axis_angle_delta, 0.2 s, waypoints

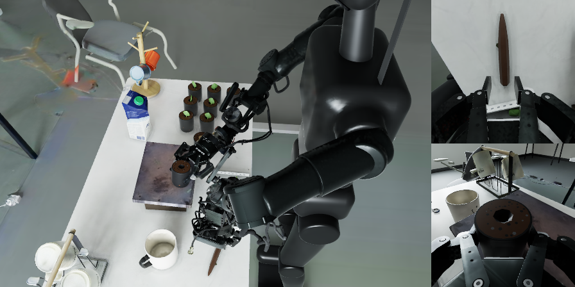R 437 59 132, 59 74 -31, 78 -62 0, 63. L 286 237 48, 0 -1 -100, 96 -27 0, 38. Camera 240 753 1057, 8 -67 -73, -99 -12 0

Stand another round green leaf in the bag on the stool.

right gripper: 5.3
left position: 0.2 -1.2 1.3; rotation: -0.11 -0.21 -0.97 13.7; gripper: 3.8
